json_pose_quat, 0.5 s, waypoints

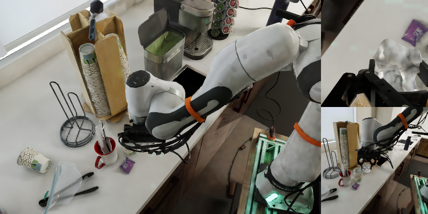R 524 88 177, 0 0 -100, 92 39 0, 66. Camera 278 530 1026, 23 -57 -79, -93 -38 0
{"arm": {"position": [0.524, 0.088, 0.177], "rotation": [0.001, -0.553, -0.833, 0.000], "gripper": 0.066}}

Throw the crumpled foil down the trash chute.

{"arm": {"position": [0.522, 0.002, 0.173], "rotation": [0.000, -0.583, -0.813, -0.003], "gripper": 0.026}}
